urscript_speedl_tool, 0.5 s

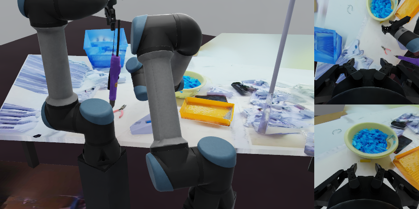R 29 736 1354, 46 73 51, 75 -1 -66, 61. L -226 426 1438, 0 100 1, 34 1 -94, 85. Camera 794, 0 52 85, 100 0 0

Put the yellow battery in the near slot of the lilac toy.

speedl(in_tool([0.000, 0.000, -0.001, 0.00, 0.00, 0.01]), a=5) # right
rq_move(72) # right
speedl(in_tool([0.000, 0.000, 0.000, 0.00, 0.00, 0.00]), a=5) # left
rq_move(0) # left
